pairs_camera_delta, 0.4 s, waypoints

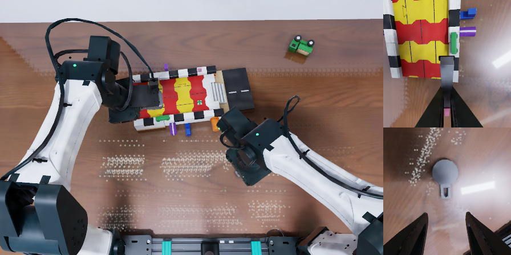R 139 111 726, 2 36 93, 56 77 -30, 46. L -145 -50 709, 23 16 96, 14 97 -19, 9. Camera 794, -2 -35 -93

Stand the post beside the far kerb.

R: position x=+0 y=+0 z=+0 grip=-1 | L: position x=+95 y=-123 z=-9 rotation rx=+4.9 ry=+29.6 rz=-14.0 grip=-9
